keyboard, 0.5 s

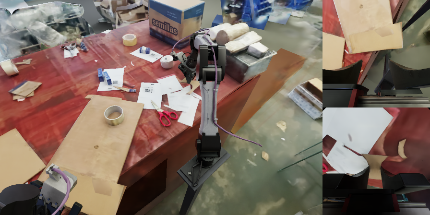R 161 646 784, -27 96 11, 56 6 83, 36. L -285 552 107, 8 77 63, 89 22 -39, 87. Camera 697, 0 75 66, 100 0 0

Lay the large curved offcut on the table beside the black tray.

R> d68 f7 w9 e6 x36
